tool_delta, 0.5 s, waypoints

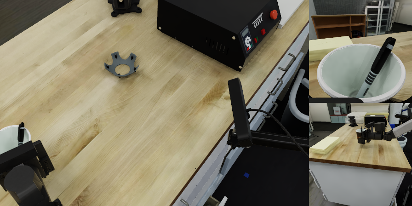R -325 733 393, -52 16 84, 85 0 53, 68. Camera 786, 1 79 62, 100 -1 0

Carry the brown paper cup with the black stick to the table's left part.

R472488499504498499498
